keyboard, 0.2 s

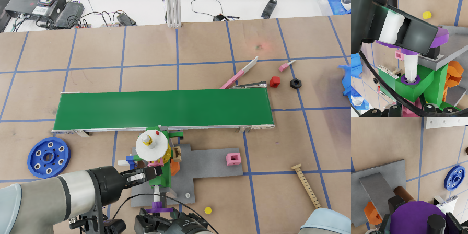R -67 554 9, -50 79 37, -85 -52 -4, 72. L -78 549 100, 63 70 33, -73 68 -3, 22. Camera 807, -4 91 41, 100 5 0

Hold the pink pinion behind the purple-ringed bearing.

R> w3 x40 L> x22
